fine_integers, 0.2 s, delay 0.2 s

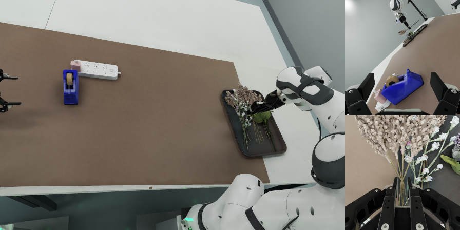R 446 -654 127, 4 29 -96, 11 -95 -28, 21. L 453 330 126, 11 -99 1, -72 -8 -69, 88. Camera -36 -5 851, 49 -27 -82, -8 -96 27
44624,-65375,12711,-28482,-1555,-767,2089,45255,32975,12574,8567,-17285,18233,8820

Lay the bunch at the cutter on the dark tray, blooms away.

42642,-70533,5352,-28335,-1646,-707,0,45251,32923,12577,8570,-17285,18233,8796
